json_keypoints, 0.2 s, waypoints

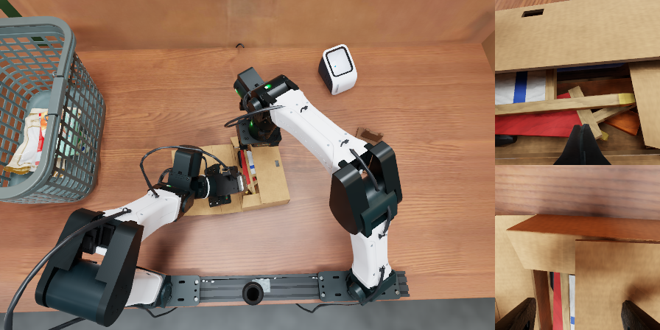R 364 8 81, 0 18 -98, 15 -97 -18, 54. L 260 43 46, 20 -79 -58, -98 -15 -14, 0. Camera 60 30 793, 33 -1 -95, -3 -100 0
{"right": {"points": [364.8, -14.1, 198.5, 359.0, 43.9, 87.3, 369.9, -27.9, 73.8]}, "left": {"points": [236.2, 138.1, 115.1, 250.5, 41.5, 44.6, 270.0, 44.4, 47.4]}}

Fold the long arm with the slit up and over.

{"right": {"points": [364.3, -14.3, 194.3, 356.8, 42.4, 82.3, 367.5, -30.5, 69.7]}, "left": {"points": [234.0, 139.8, 110.2, 248.5, 45.9, 36.1, 268.1, 49.1, 38.7]}}
